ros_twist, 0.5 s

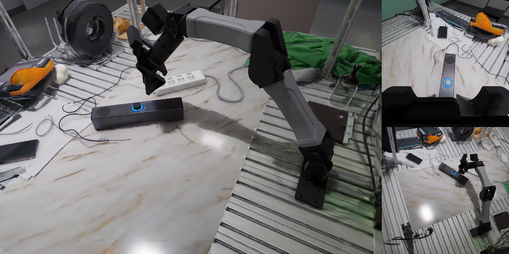R 550 -3 145, 53 48 -70, 68 -74 0, 55. Camera 127 512 645, 32 -60 -73, -89 -45 -2

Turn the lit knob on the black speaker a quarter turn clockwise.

twist: {linear: {x: 0.022, y: -0.002, z: -0.029}, angular: {x: 0.03, y: -0.04, z: 0.10}}
gripper: {position: 0.056}
